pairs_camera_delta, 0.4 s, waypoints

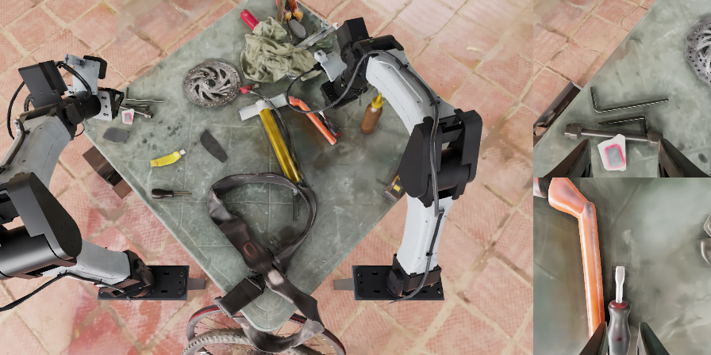R 170 -199 847, -17 15 97, 84 -49 22, 20. L -382 -205 793, 14 -46 87, 98 18 -7, 43. Camera 828, 0 -32 -95

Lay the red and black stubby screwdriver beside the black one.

R: position x=+0 y=+10 z=+32 rotation rx=-0.4 ry=+4.5 rz=+1.5 grip=-1 | L: position x=+0 y=+0 z=+0 rotation rx=+0.1 ry=+0.0 rz=+0.0 grip=+1
